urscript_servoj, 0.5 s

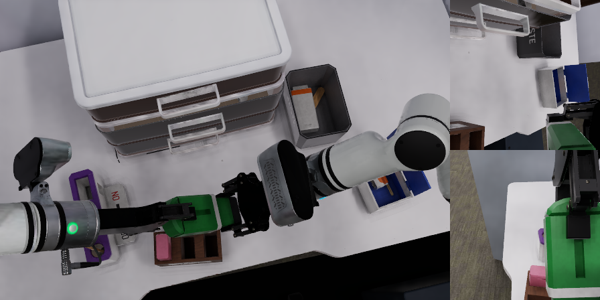R joints 26 106 -101 -99 69 83 -52, 270 -2 231, 0 67 -74, 100 1 1, 44. L joints -26 -76 109 98 -105 -68 -25, 268 72 288, -2 -76 -65, -1 -65 76, 33. Camera 159 27 978, 27 -6 -96, -21 -98 0
servoj([0.4509, 1.8549, -1.7579, -1.7195, 1.1991, 1.4433, -0.9087]) # right
rq_move(76) # right
servoj([-0.4485, -1.3293, 1.9006, 1.7126, -1.8338, -1.1865, -0.4308]) # left
rq_move(121) # left

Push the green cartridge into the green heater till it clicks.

servoj([0.4512, 1.8793, -1.7341, -1.7302, 1.2252, 1.4431, -0.9265]) # right
rq_move(255) # right
servoj([-0.4355, -1.3586, 1.9062, 1.6857, -1.8330, -1.1780, -0.3837]) # left
rq_move(255) # left
